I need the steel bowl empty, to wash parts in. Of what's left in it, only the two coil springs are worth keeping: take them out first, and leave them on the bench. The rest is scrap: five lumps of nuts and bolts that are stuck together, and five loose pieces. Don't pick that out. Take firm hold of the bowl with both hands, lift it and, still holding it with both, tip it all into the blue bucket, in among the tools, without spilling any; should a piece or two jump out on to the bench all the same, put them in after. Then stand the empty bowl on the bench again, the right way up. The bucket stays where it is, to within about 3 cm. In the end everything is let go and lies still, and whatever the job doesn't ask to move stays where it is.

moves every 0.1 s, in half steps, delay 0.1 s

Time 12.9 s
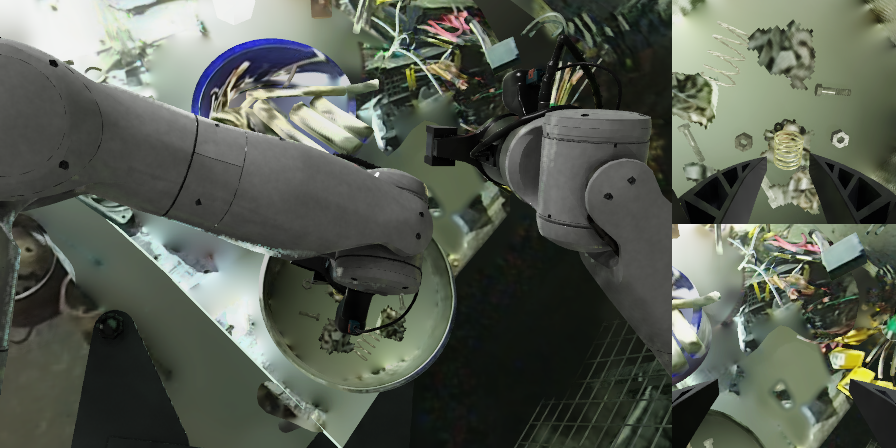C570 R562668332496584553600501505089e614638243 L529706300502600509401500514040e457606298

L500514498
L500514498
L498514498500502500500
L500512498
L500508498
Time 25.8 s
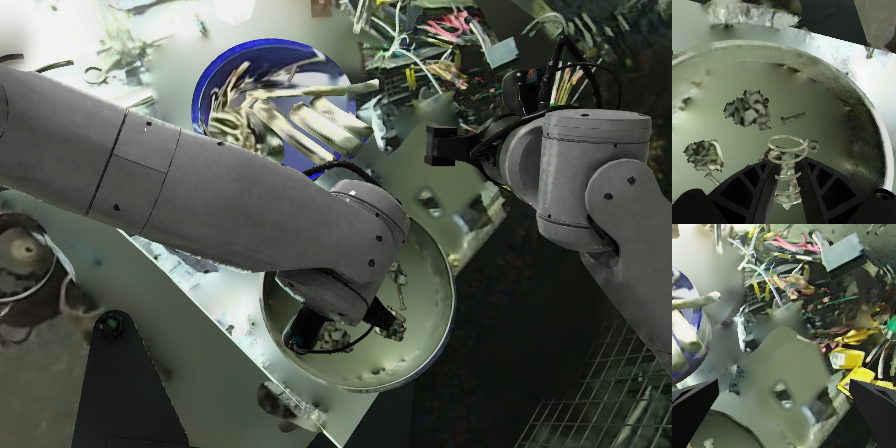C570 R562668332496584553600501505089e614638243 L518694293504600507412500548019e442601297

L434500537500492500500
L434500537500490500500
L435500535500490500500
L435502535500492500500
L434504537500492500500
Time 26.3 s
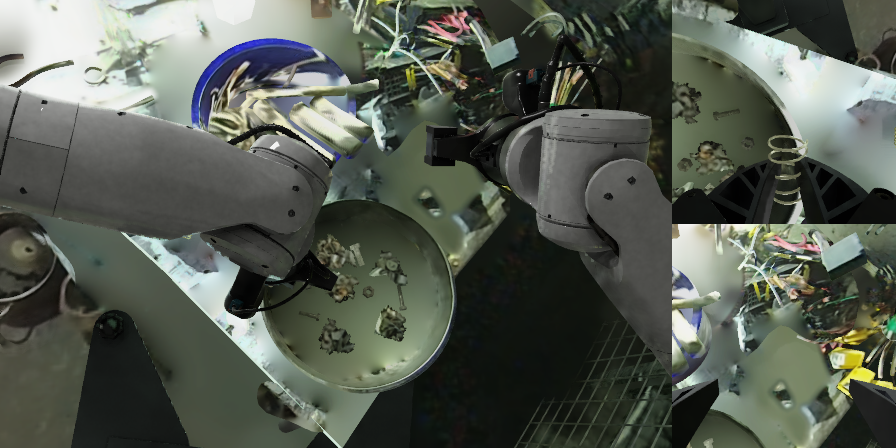C570 R562668332496584553600501505089e614638243 L504694301504600508410500543019e427601294

L435504535500492500500
L446526529500492500500
L457546523500494500500
L463556513498496502500e476544498
L479534504e484534499
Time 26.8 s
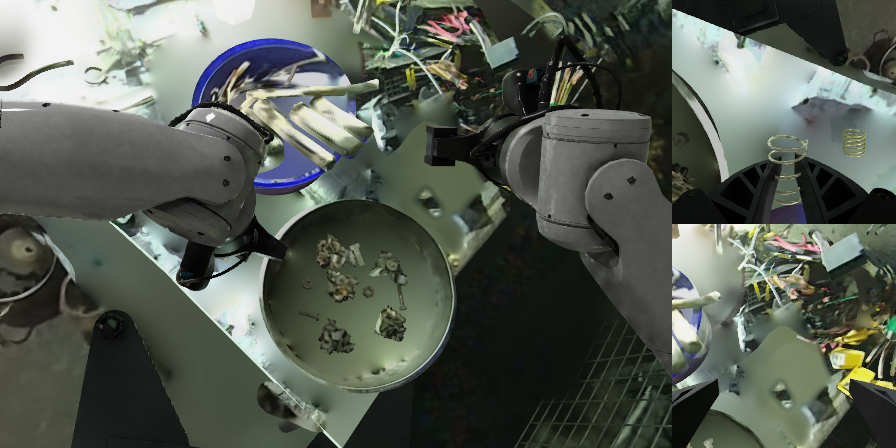C570 R562668332496584553600501505089e614638243 L490701309503600509407500538019e416605290

L492532497
L500532500
L496536497
L499530496
L499526496
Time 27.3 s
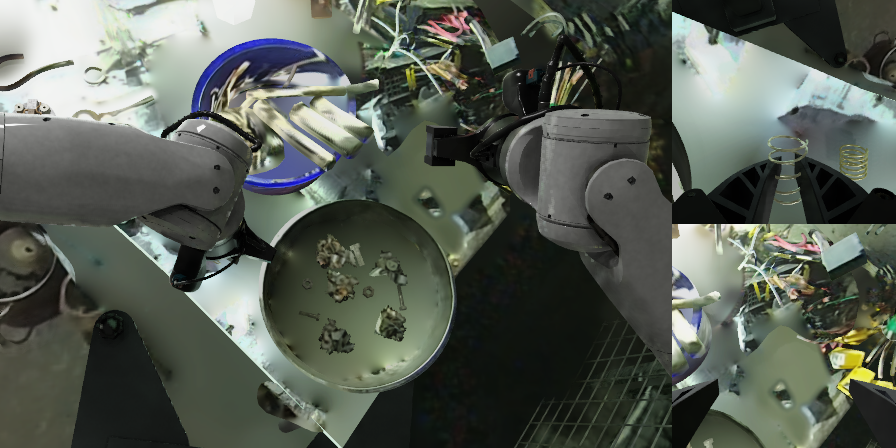C570 R562668332496584553600501505089e614638243 L489707310503600509407500537019e415610291

L498520498
L498516498
L500514498
L501516496
L501516496
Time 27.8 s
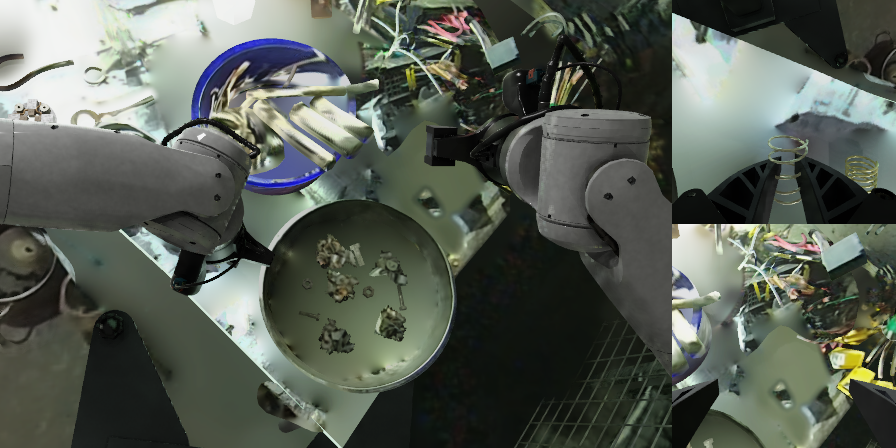C570 R562668332496584553600501505089e614638243 L489712310503600508407500537019e416612291

L498514498
L498508498
L500504498
hold
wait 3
R503518474492502509460 L500502498500500500525
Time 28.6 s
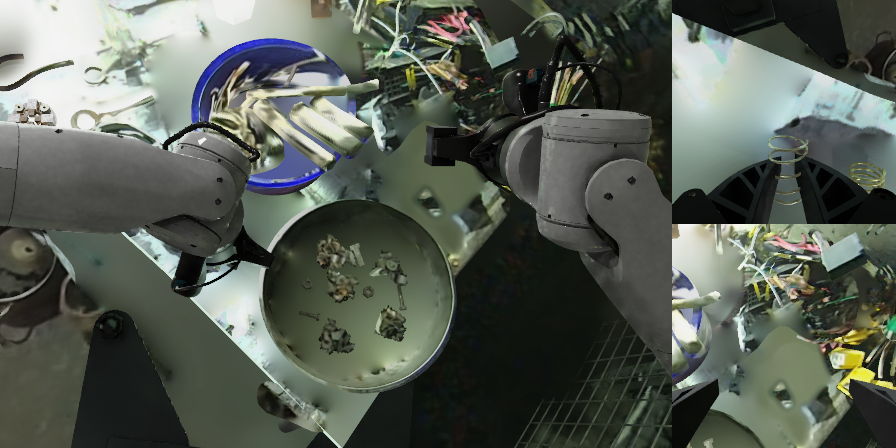C570 R562668332496584553600501505089e615637242 L489713310503600508407500537019e416613292

R503534450487504518460 L500500498500498500525
R509524463490504512468 L500500498500500500516
R509522465492504511488e519468461 L500470498
R504528456489504516500e521462451 L500440498
R513534450485506514500 L503428507501498496500
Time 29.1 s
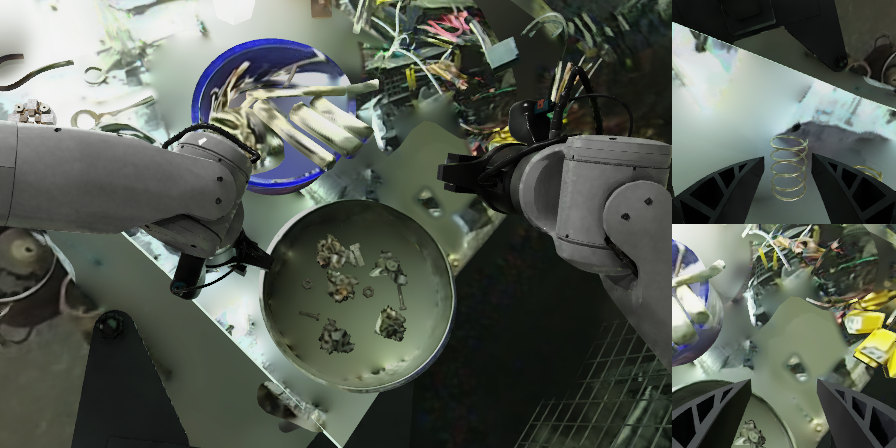C570 R562675321485588545599516502046e619633233 L489708308503600507407500537043e415612291

R510538447485506517500 L511436504499498486500
R507542440484504521500 L520444502494496477500
R511532453487504514500 L516458501495496481500
R511530453487506514500 L516478501496496479500e465520479
R504536444484506519500 L523492494491496472500e462534477
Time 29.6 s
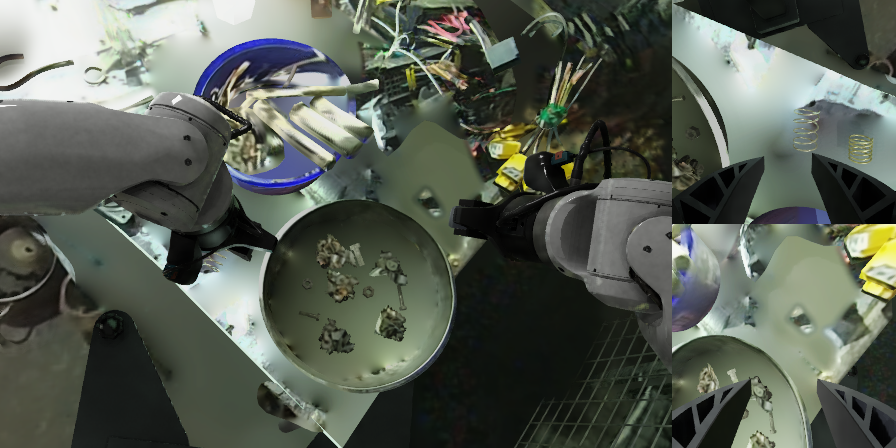C570 R563683309472589535595532496046e622626220 L493697308518598504408516536043e408609286

R511536451485506514500 L516502493490494478500
R511534453485504514500 L515502497492494478500
R505534450487504516500 L519500497492496476500
R511534451487504514500 L515500497494496479500
R507522471491504506500 L506500499496496487500
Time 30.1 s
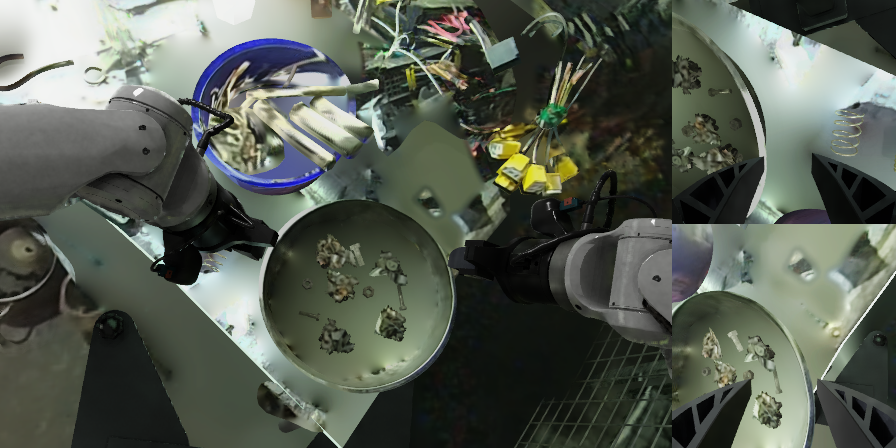C570 R564691297460588526589544489046e622619212 L498697306538592497413537531043e402614282

R506518477493502505500 L506500499496498489500
R504516476494502509500 L509498498496498489500
R507518475492502509500 L506500501498498489500
R506516479493502505500 L506500501498498491500
R505512483495502503500 L504500501497498493500
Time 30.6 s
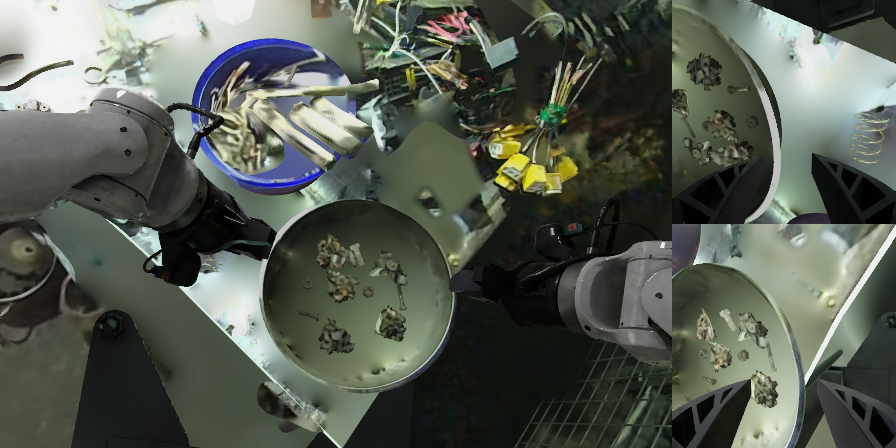C570 R564694292455586522586549485046e622616209 L500697305546588495416546529043e399617280

R505510487495502503500 L504498501499498494500
R502508488 L502498502499498494500
R502508490497502504500 L504498501
R502508490497502504500 L502500502499498496500
R504508491495502503500 L504498503
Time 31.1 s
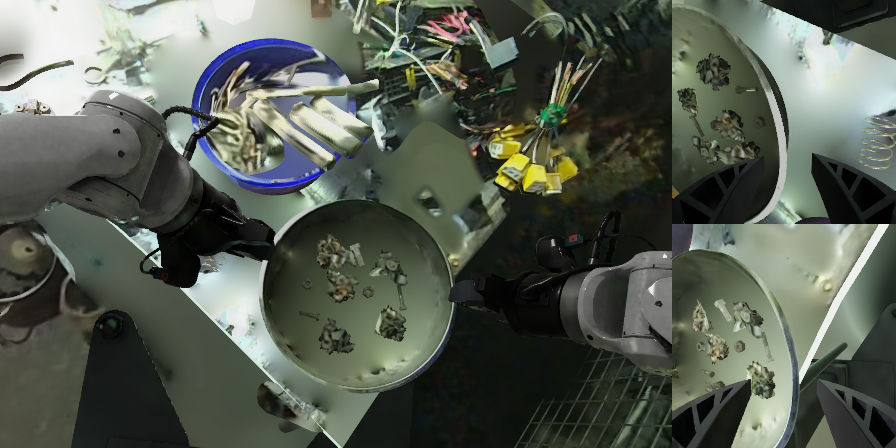C570 R565696289452585521584551483046e621614208 L502697305550586494418550528043e398618279

R504506491 L502500502499498496500
R501504494
R503504496 L497500504
L497498504
L499498504
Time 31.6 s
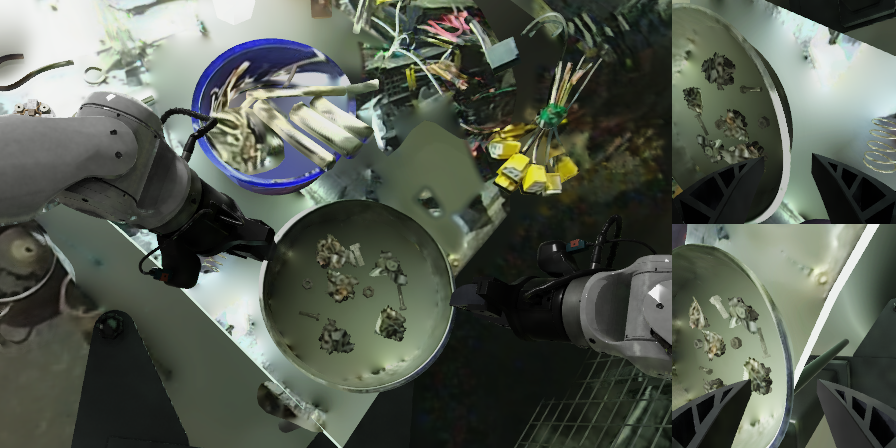C570 R565697288452585520584552482046e621614208 L502697305552585493419552527043e398619279

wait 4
R495514503 L513514498
R491526504 L521526498
R485528503 L524530490
R487522502 L520526491
R489518504 L516522493
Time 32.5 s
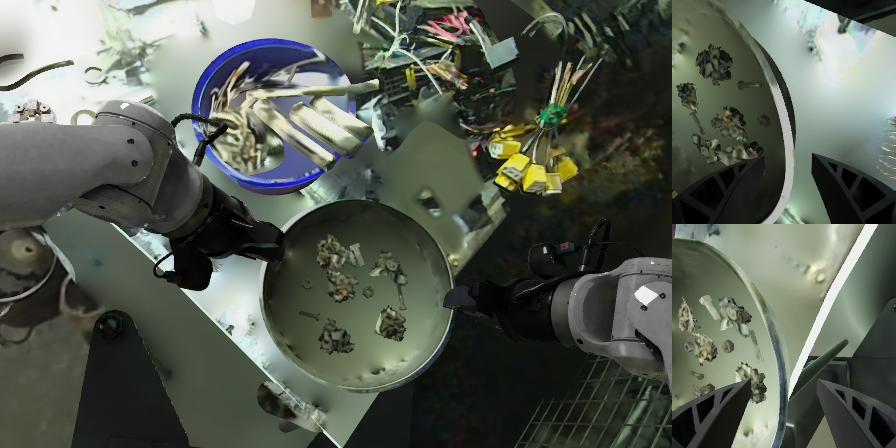C570 R564702289452586520584551481046e622617209 L506702305552585494419552527043e400620281

R489516504 L511518494
R489514504 L509516494
R491512502 L507514495
R491510502 L507512495
R494510501 L507510497
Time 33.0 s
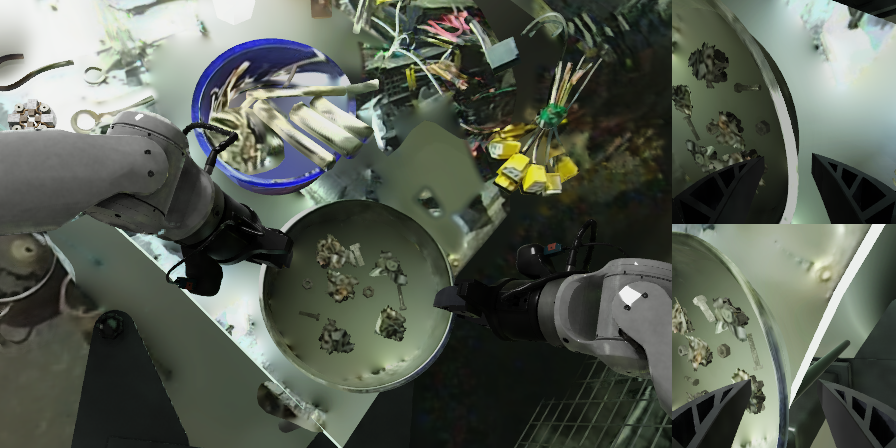C570 R562705290452585520584551481046e622619211 L508705305552585494419552527043e402622283

R494510501 L507510497
R493508503 L507512497
R493504503 L505508495
R496502501 L503504494
L501502496
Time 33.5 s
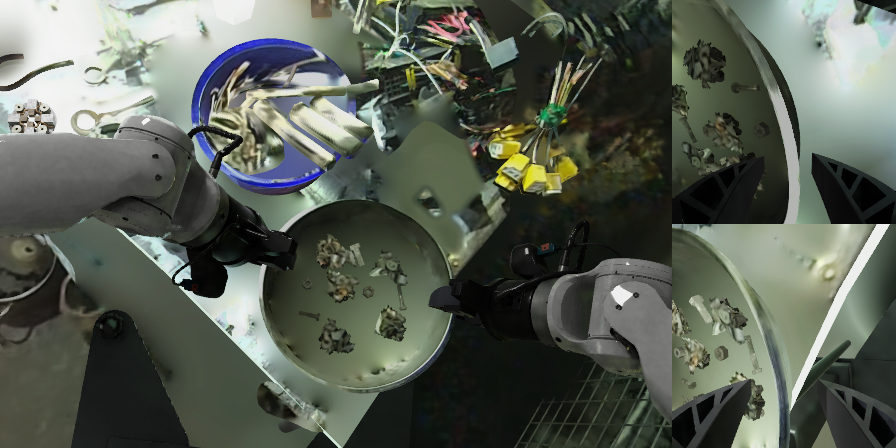C570 R561706290452585520584552481046e622620212 L509706305552585494419552527043e403623284

L501502496
L501502496
L501502496
hold
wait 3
R500500500500500500460 L500500500500500500460
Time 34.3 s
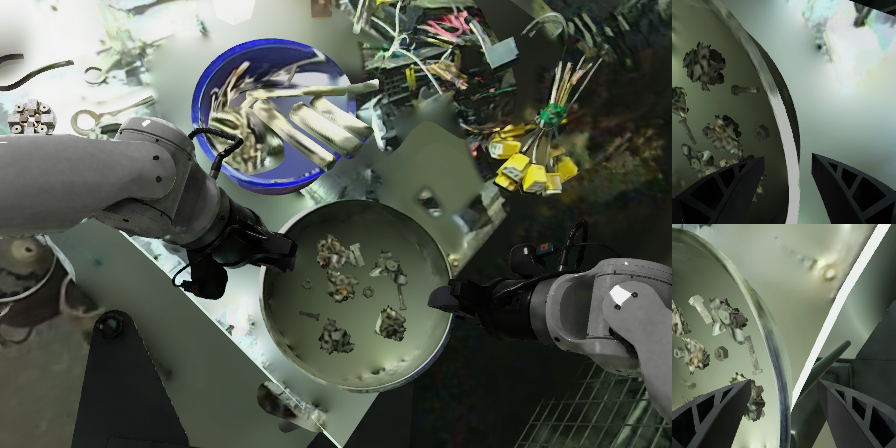C570 R561706290452585520584551481046e622621212 L509707304552585494419552527043e404623284

R500500500500500500460 L500500500500500500460
R500500500500500500469 L500500500500500500470
R500500500500500500489 L500500500500500500491
hold
hold
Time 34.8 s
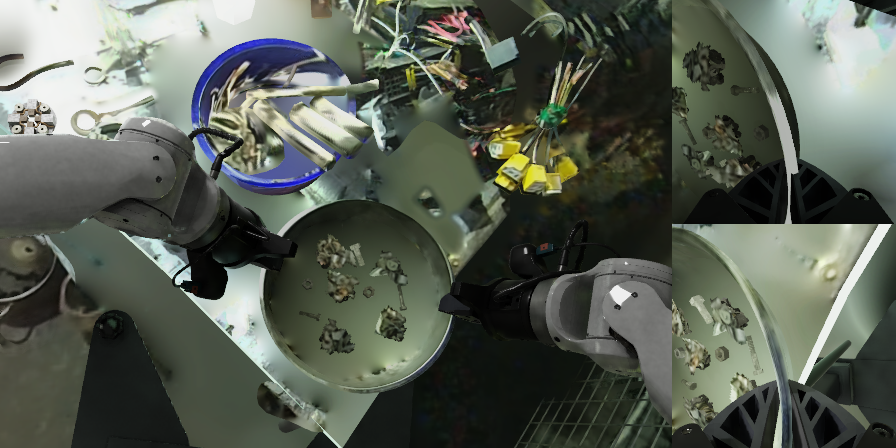C570 R561706290452585520584552481005e622620212 L509707304552585494419552527004e403622283

hold
R500470500 L500470500
R500440500 L500440500
R501402508 L500402510
R500386512506498501497 L499386514
R500422512506498501497 L499424514
R501468508 L500470510e493500495
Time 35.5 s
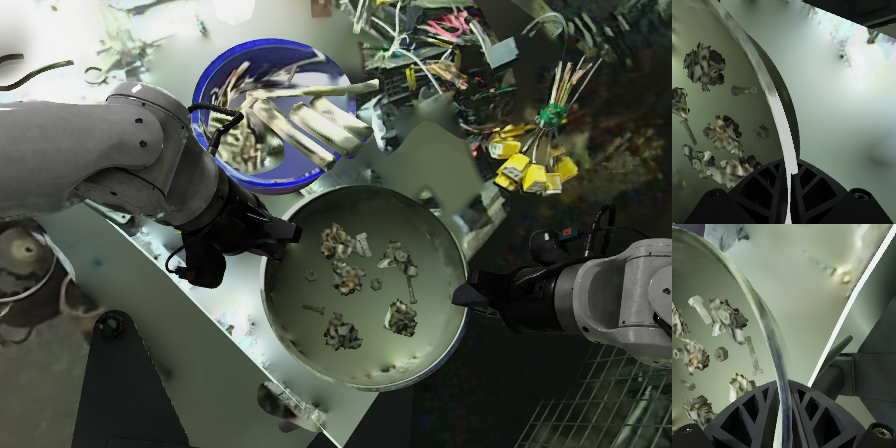C570 R561688290452585519584552481005e622616209 L509688304552585493419552527004e402616282

R498494502 L499496504e496510497
R498494502 L499498504
R498494502 L499496504
R498494502 L499496506
R498494502 L499496504
R498496502 L499498504
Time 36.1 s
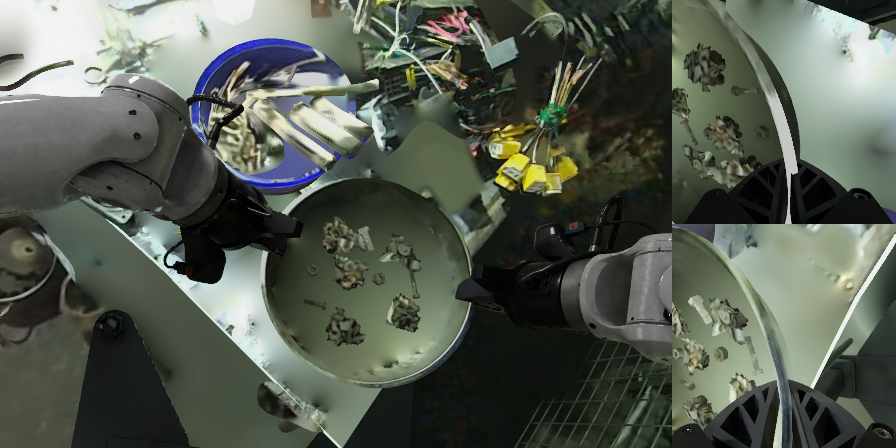C570 R561688290452585519584552482005e622615208 L509688304552585493419552527004e401616281

hold
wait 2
R486468530508494499497 L483466523508494499497
R473438560516490499497 L468434543516490501497
R465444577520488500497 L461438556520486500497
R468470571518488499497 L464464552520488500497
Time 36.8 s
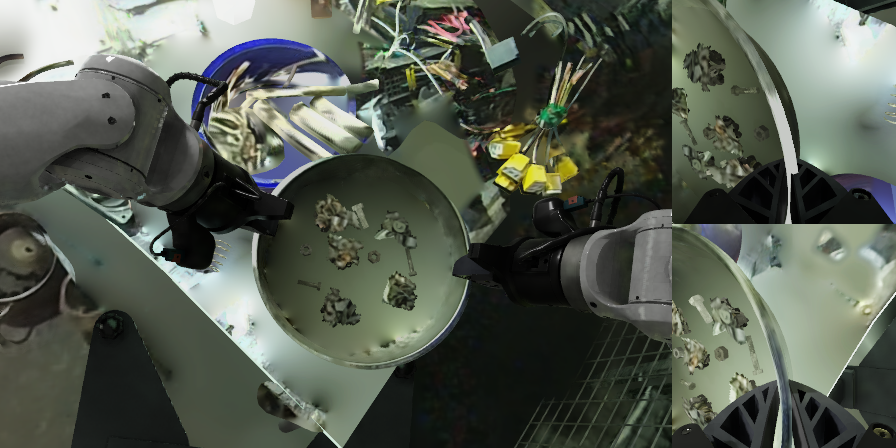C570 R557679299451584524585552491005e622620214 L504679311553585503418550527004e397614278

R467484567516488501497 L465478548518488499497
R477488547512494500497 L476484532512492500497
R477488547512494500496 L476486532512492500497
R473484558514490501496 L472482540514490501497e483512481
R467482569516488501496 L465480546516488499497e480514476
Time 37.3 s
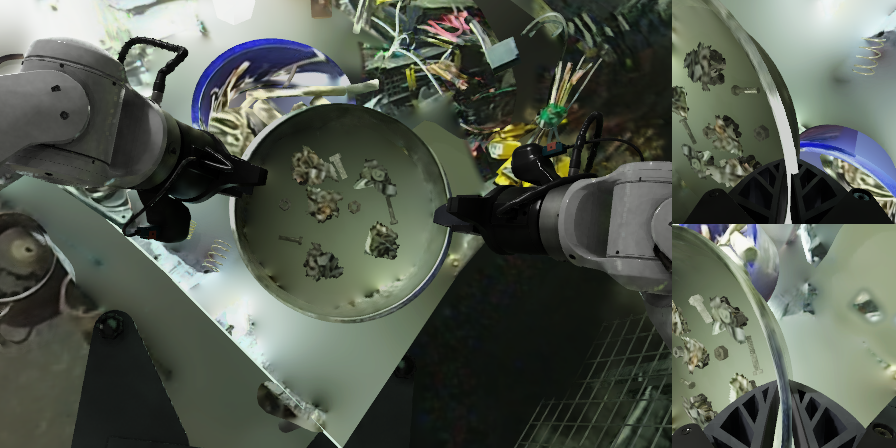C570 R551676313449581530585552504005e620630226 L497674321552584518415547526004e392613272

R477488547510494500496 L476490530511492498497
R477488545510494500496 L476490528510492500497
R473484558514492499496 L473484538514490501497
R467480569518490501497e479516557 L467480545518488499497
R475486546512492502496e487500536 L476488530512492500497
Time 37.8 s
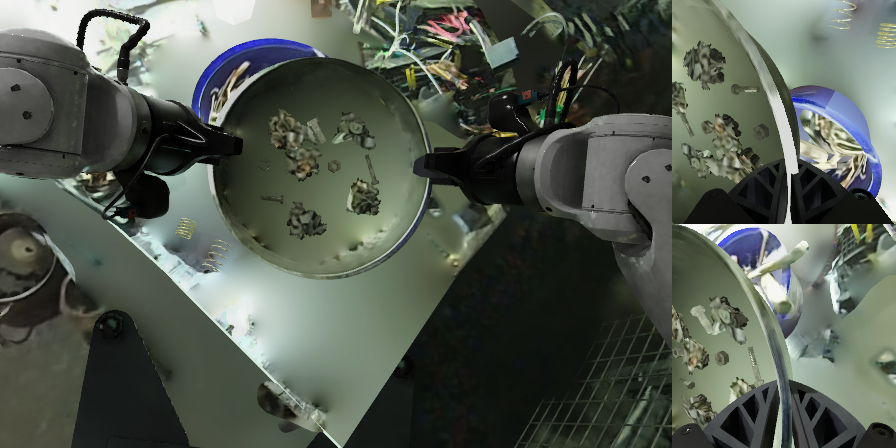C570 R544672328447577536585550518005e616637238 L490670330550580533414544525004e389614268

R476488542510492500497 L476490528510494500497
R471486556513492498497 L473486538514492501497
R465480567516490501497 L465482544516488499497
R475484546512494502496 L478488531510492500497
R477484545512494500496e488486532 L480488533512494500497
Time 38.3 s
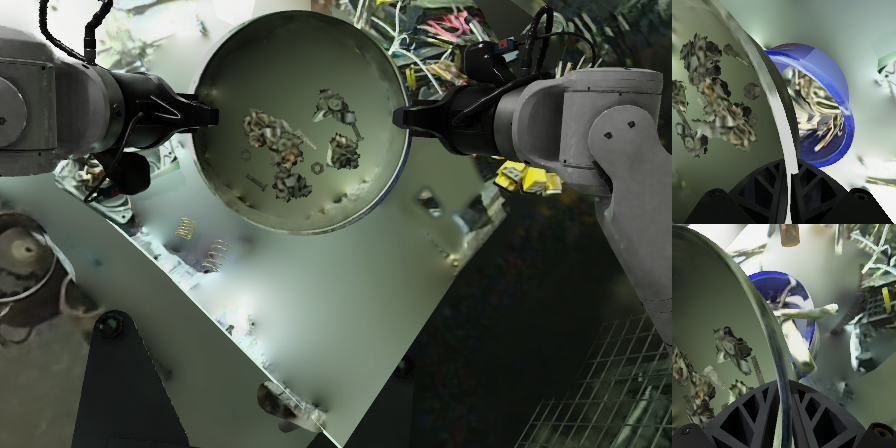C570 R538669340444573540583548529005e611640249 L484667338548576544412542523004e387615264

R475480558516494501496e485482538 L477484545518492501497
R471478568518492499497 L472480550520490500497
R477488545512494500497 L480490533512494500497
R483486546516498503497 L484486540516498501497
R487480561524500504497e493482517 L487480557524498502497
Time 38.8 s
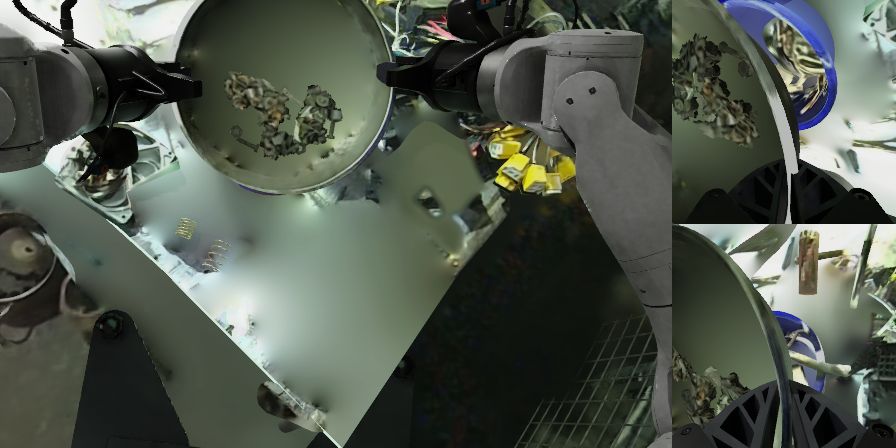C570 R534664353442566547581543540005e607639256 L480662348546568557411538526004e386616263

R486480565526500505496e494474519 L487480559524498502497e504516509
R491482557528500501497 L492482555528498503497e504518509
R491482557532500504497 L494482554532498504497
R492484543534500504497 L495484540533500506497
R493490527532500504497 L496486524531500506497
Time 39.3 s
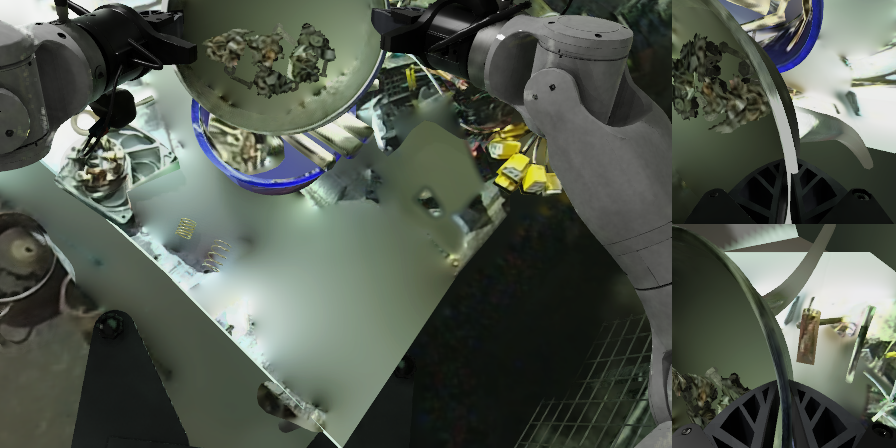C570 R531658368440548564580533550005e606638258 L477656363543551575410526534004e386618264

R494492513530500503497 L496492509528500505497
R495494507528500503497 L497492504526500503497
R495496503524500502497 L498496500524500502497
R496498501520500504497 L500496498520500504497
R498500500518500503497 L501498496518500503497
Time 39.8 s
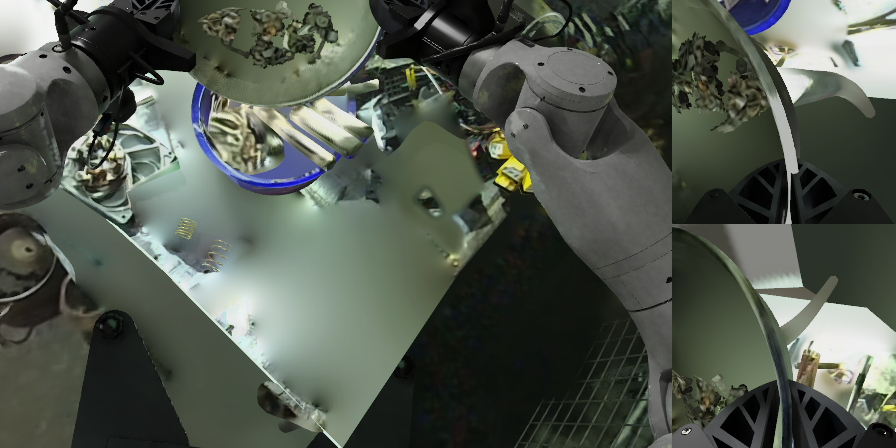C570 R530655370439530573579523557005e607641254 L476653365541533585409515538004e385620262

R498498500518498501497 L501498496518500503497
R496502497518498501497 L501502494516500503497
R499504496518500501497 L501502494516500503497
R499508494518500501497 L501506492516500501497
R499508494518500501497 L502506490516500501497
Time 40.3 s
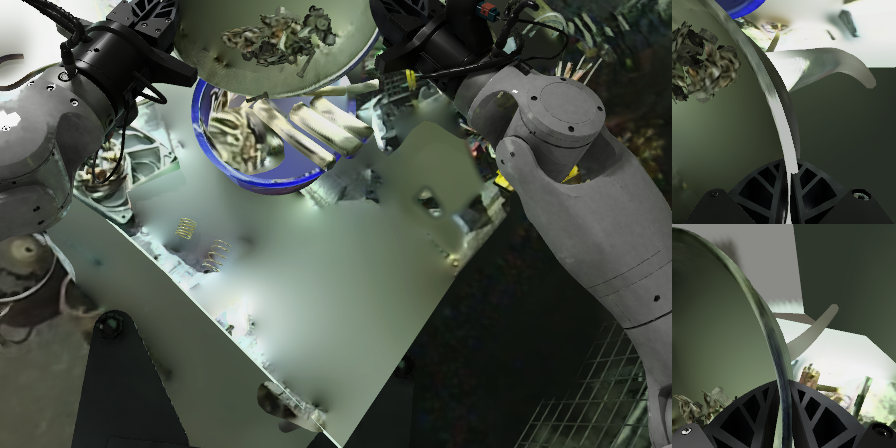C570 R530654370438516577578515561005e608643251 L476652364540519589409506540004e385622261

R499512492516500503497 L502508488516500503497
R499510492516500503497 L504508489516500503497
R499510492518500501497 L504508489516502503497
R501510492518500501497 L504508489516502501497e502520498
R502512490516500501497 L504510489516500501497e502522500
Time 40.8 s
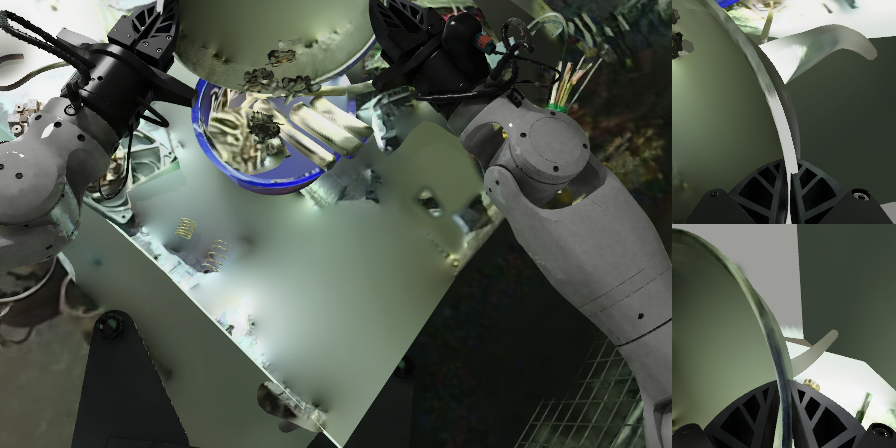C570 R530654368437502578578507562005e609646248 L476652362540506591409497541004e385625261

R502514490516500501497 L505510487516500503497
R502514490518502501497 L505510487516500503497
R502512490518502501497 L505508487516500503497
R501512492514500503497 L504508489512500502497
R501512494512500502497 L504508491512500500497
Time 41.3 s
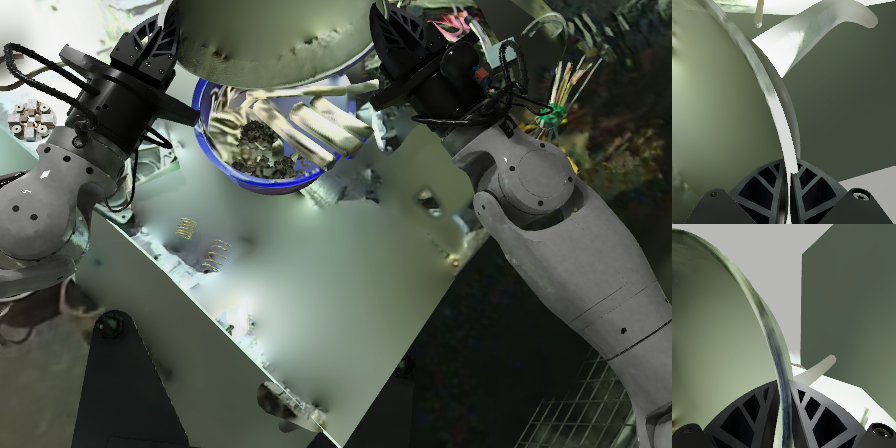C570 R531655366437490577578499563005e609649246 L477653359540494591409490539004e386628262

R501510494512502500497 L504506489512502500497
R501512492512502500497 L506508489512502502497
R501510494510500502497 L506506491510500502497
R502512498 L505506493
R500508500 L505502497
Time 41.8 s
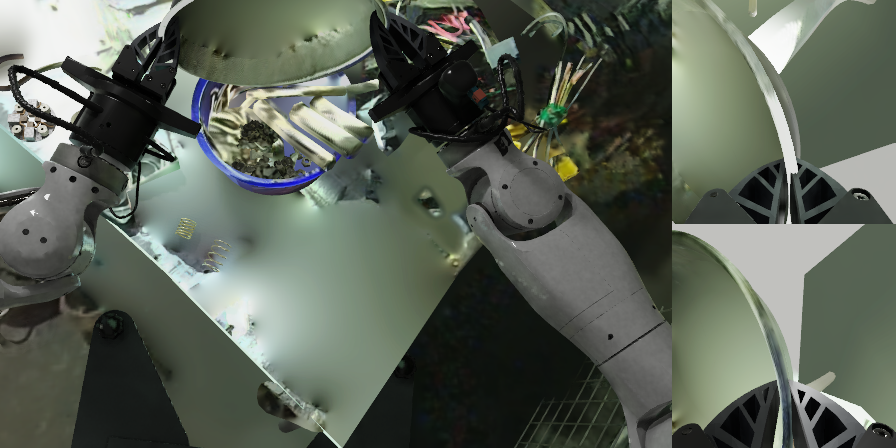C570 R531655364437481576578494563005e608651246 L477653357540485590409485538004e387630263

R500506500 L505500497
R502506500 L505500497
R502506500 L504500499
R500506500 L504500499
R500504500
R500504500
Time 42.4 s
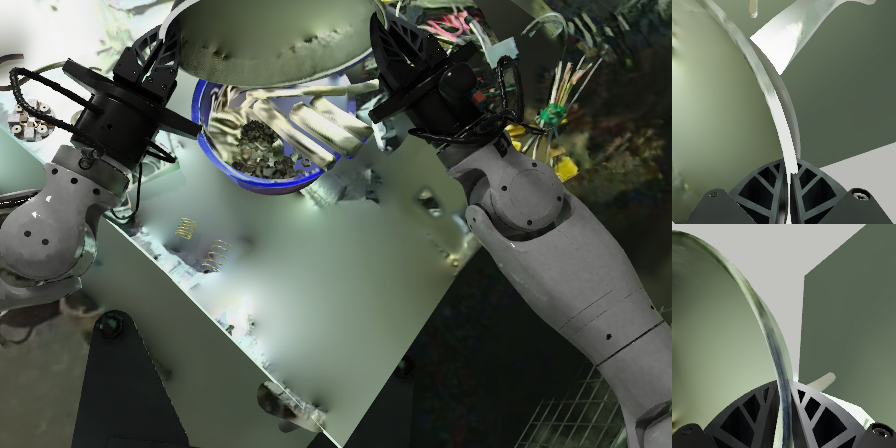C570 R531656364438481576578494563005e608650246 L477654357540485590409485538004e386630263

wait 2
R499498496484500497497 L503492496486502497497
R499492494471500495497 L501488494472502497497
R500472488467500494497 L501470492467502494498
R502468488466500496497 L503466492467500494498
R501470486466500496497 L503468492467500494498
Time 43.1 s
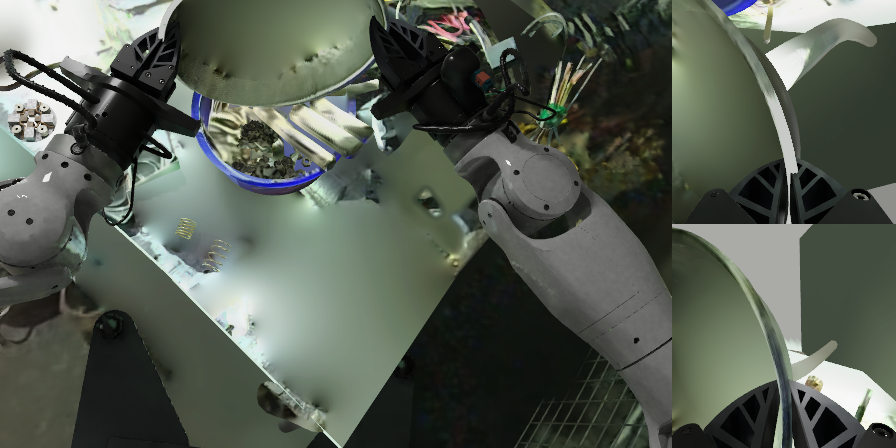C570 R531656363438504578578507562005e611645244 L477654356540508591408498540004e384626259

R501472486464498495497 L501472492467500494498
R499482482464498495497 L502482490465500493497
R499492482466500496497 L502490488467500494497
R500504478466500496497 L503504486467500494497
R500510476464498495497 L503510484465500493497
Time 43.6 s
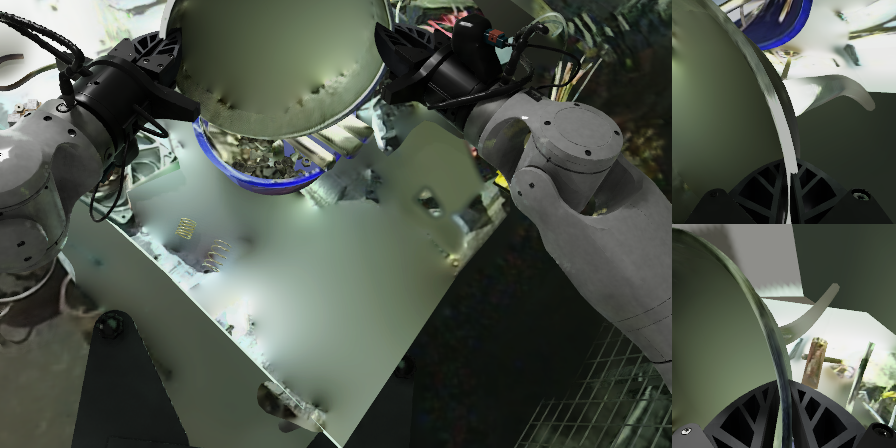C570 R532657358439533572579524556005e613639245 L478655352541537583409516538004e383621257

R500512476464498497497 L503512484465500493497
R500512478464500497497 L503512486465500493497
R500514478462500495497 L503516486465500493497
R500512478464498495497 L503516486465500493497
R509516465464500497497 L508516479464502495497
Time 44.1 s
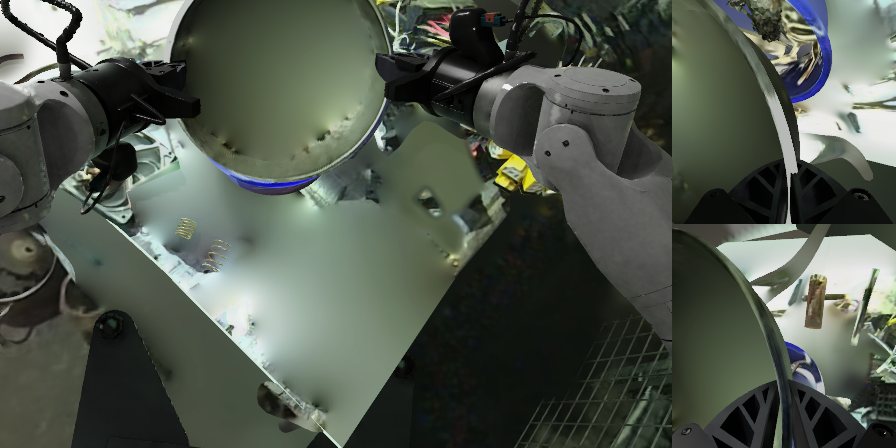C570 R533663351441559555581538545005e612636248 L479661346544562565410533529004e384620259

R515520454464504499497 L516520470464502497497e512508523
R522520445470506498497e518466481 L522518468472506499497e512512523
R526518438478508500497e527462464 L529520465478508498497
R529520432480508500497 L530520461478510498497
R517512454486504499497 L519512475486506499497
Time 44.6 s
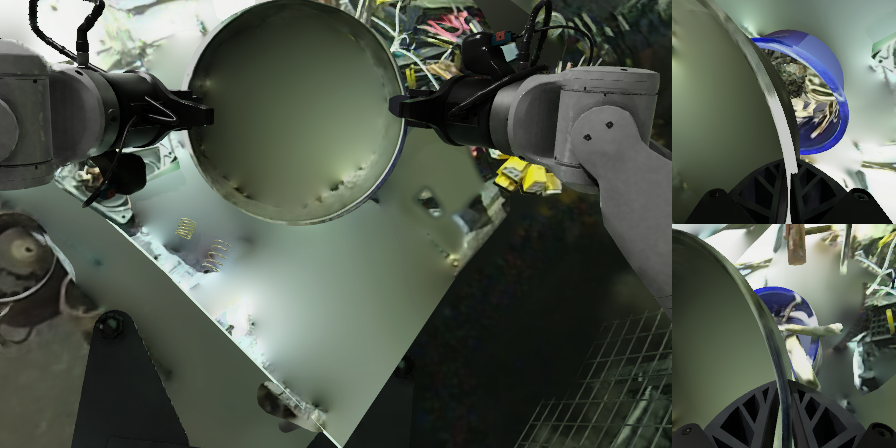C570 R539669338445572542583548528005e615630245 L485667336548576544412541525004e386620264

R518508457488506500497 L518510477490506500497
R523512443486508501497 L526514468486508499497
R529516430484510501497 L532518459484510501497
R519512451487506502497 L521512473488506500497
R517510452487506502497 L521512473488506500497
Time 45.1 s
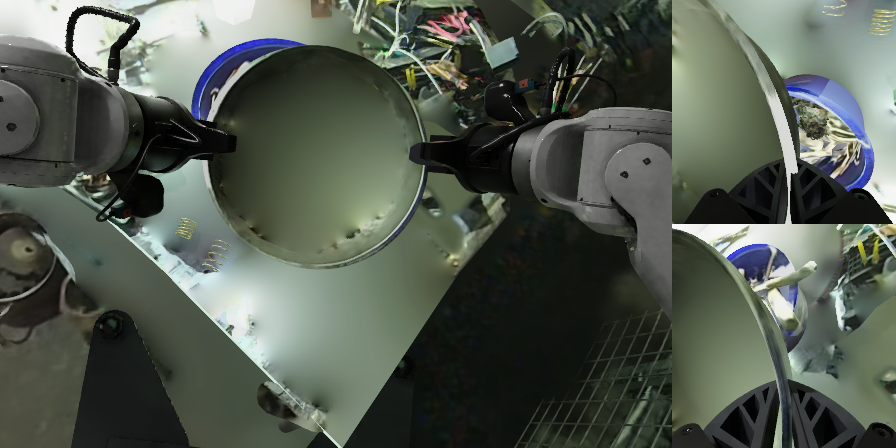C570 R545672326448577537585550516005e619627235 L491670328550580532414544526004e389621268

R521514441486508501497 L527518466484508501497
R527516432484510501497 L532520459484512501497
R517510450487506502497 L521514473488508500497
R517510450487506502497 L522516471488508500497
R523514439486508501497 L527520464484508501497
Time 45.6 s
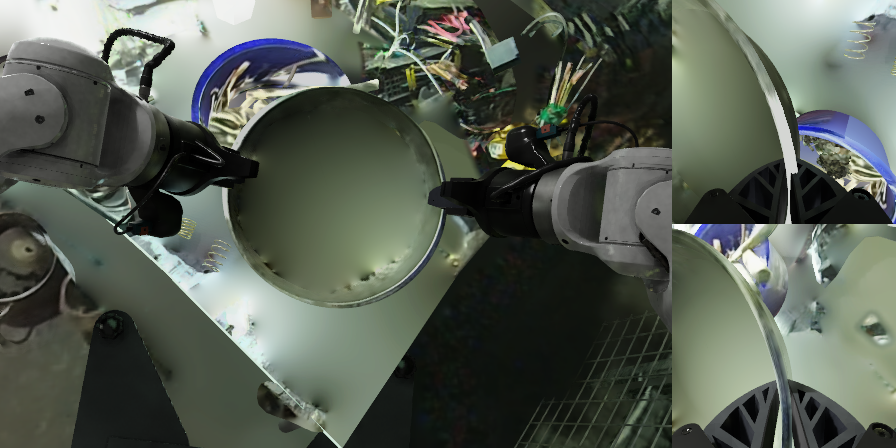C570 R551676313450581531585552503005e621624225 L497674320552583518416547527004e392621272

R527518430484510501497 L532524457482510501497
R517510452487506502497 L524518472488506500497e517518517
R517516452487506502497 L522524471488506500497e517522517
R521524443486508501497 L527532464484508501497
R525530431481510503497 L532538457482510501497
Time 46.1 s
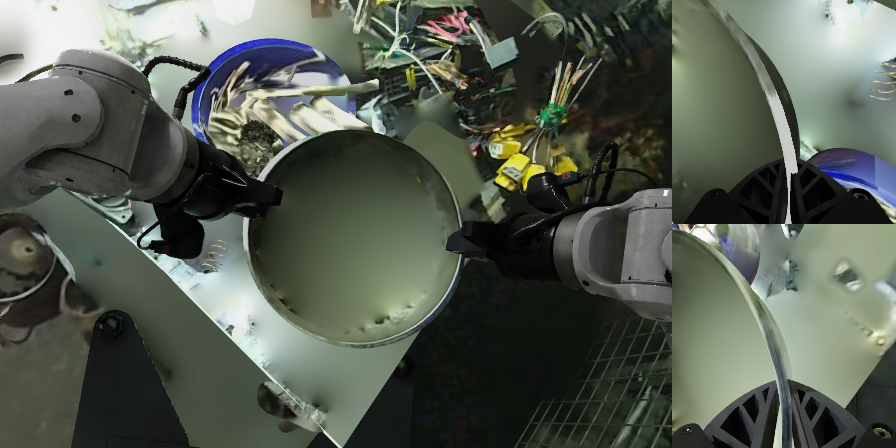C570 R557681299451584525585552490005e622621215 L504680310552585503417549527004e396625277

R515518454487506502497 L521526473488506500497
R507534471494502501497 L513542484492504501497
R504554476496502501497 L508562487494504501497
R503566472491502502497 L509574483492504501497
R502544480494502501497 L505552487494502501497
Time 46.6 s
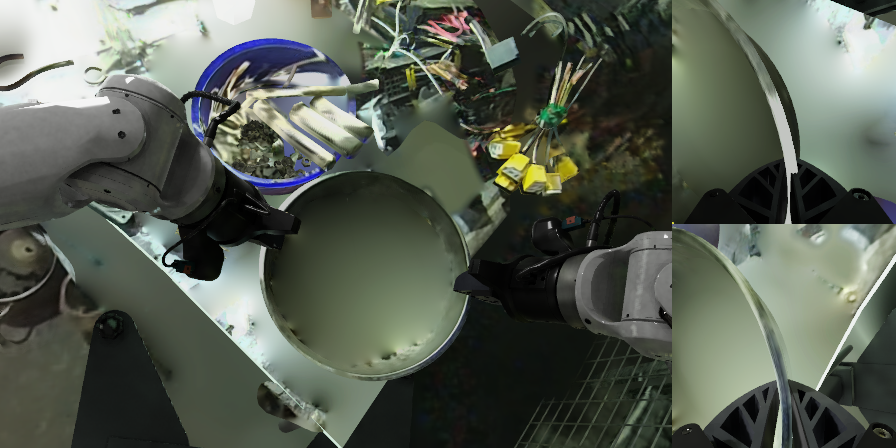C570 R561692291452585521584551483005e622619209 L509692305552585495419551528004e400629280

R498538489 L501544494e505530497
R496536497 L500542500e503530494
R497536495 L498542498
R496528497 L498534500
R494522497 L498528500
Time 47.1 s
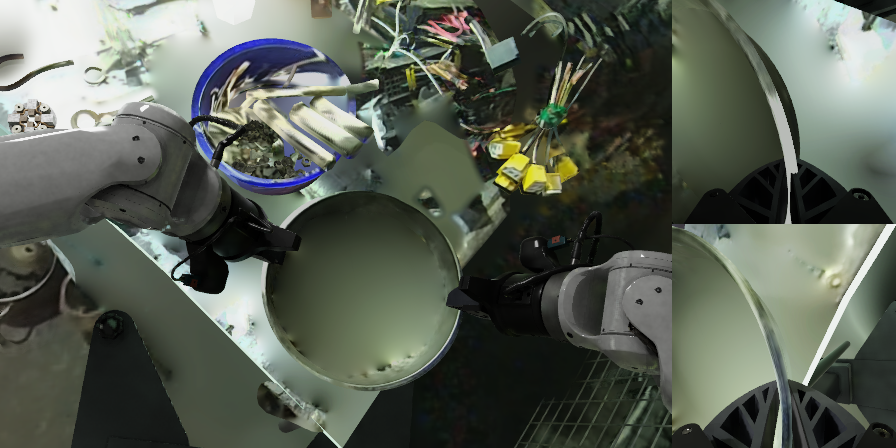C570 R561701290452586520584551482005e622620210 L509701304552585494419551528004e401635279

R494516497 L498522500
R496512499 L498518500
R496510499 L498516500
R496510499 L498514500
R494508499 L498514500
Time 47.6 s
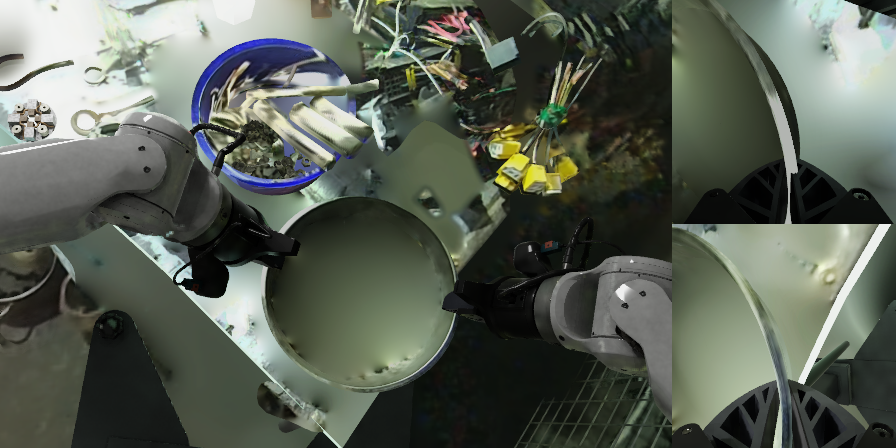C570 R561705290452586520584551481005e622621211 L509704304552585494419551528004e402637279

R496508499 L498514500
R496508497 L498514500
R496504497 L498510500
R496502497 L498506500
R494502497 L498506500
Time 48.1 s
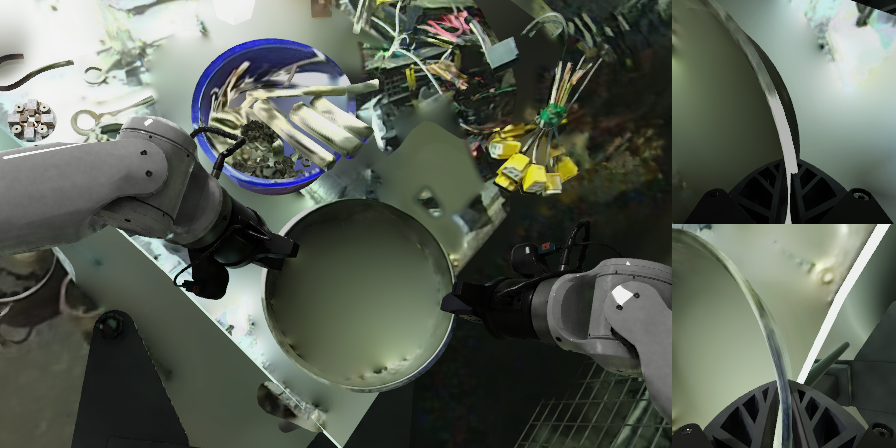C570 R561706290452586520584551482005e622621212 L509706304552585494419551528004e402637279

R494502497 L498506500
R496502497 L498506500
R494502497 L498504500
R494502497 L498504500
R494502497 L498506500
R494502497 L498504500
R494502497 L498504500
R497502495
R497502495
R494502497
R495502495
R495502495498500502540 L498504500500500500540
R497502495498500502540 L498504500500500500540
R496500499500500502531 L498502498498500500531
R500498502500500500511 L498500498498500500511
hold
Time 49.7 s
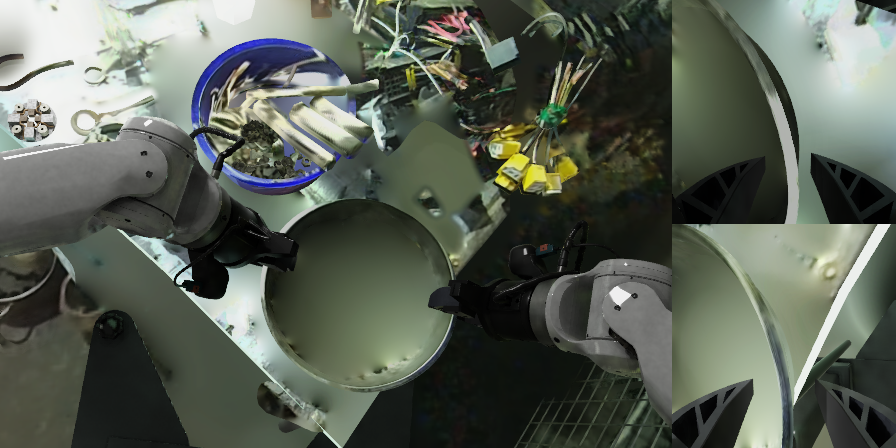C570 R561707290452585519584551481044e622621212 L509707304552585494419552527043e402637279

hold
hold
hold
R517468495 L481470503
R533438486 L464440506
R549420487 L452418516
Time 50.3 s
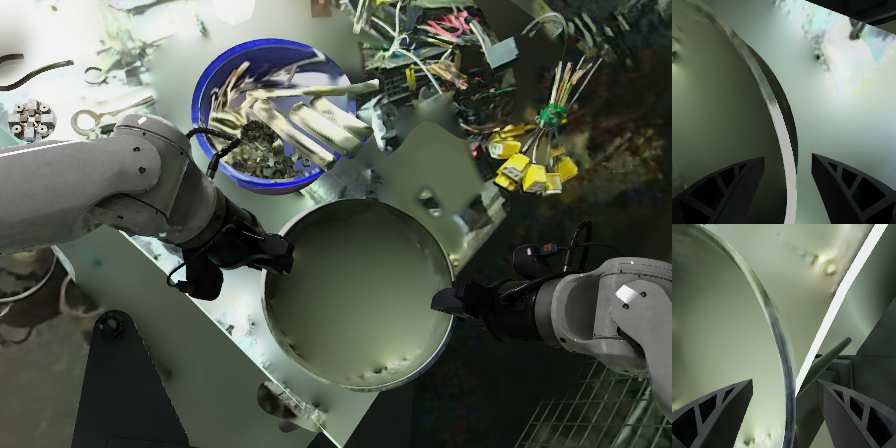C570 R563701288451585518583552481044e622620209 L505702304552585492419552527043e399635277

R552418485 L448412515
R534450492 L469444515
R514482499 L490478512
L500496502
hold
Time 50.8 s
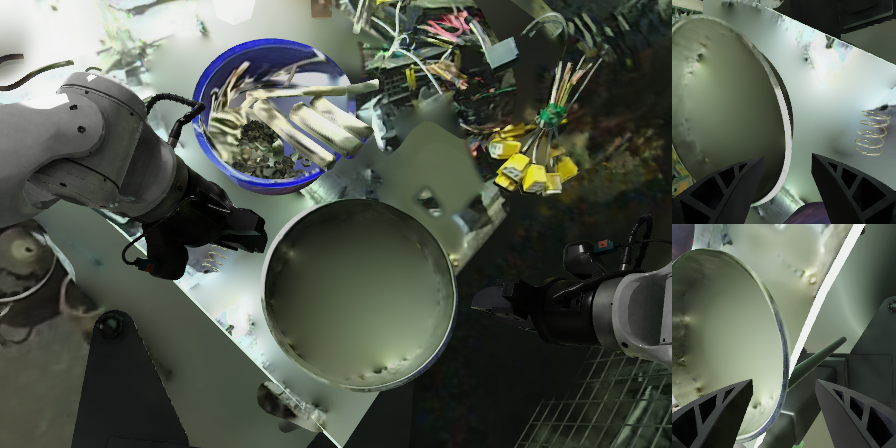C570 R570690286452585519584552481044e621615201 L499691305552585493419552527043e394629274

hold
hold
hold
hold
hold
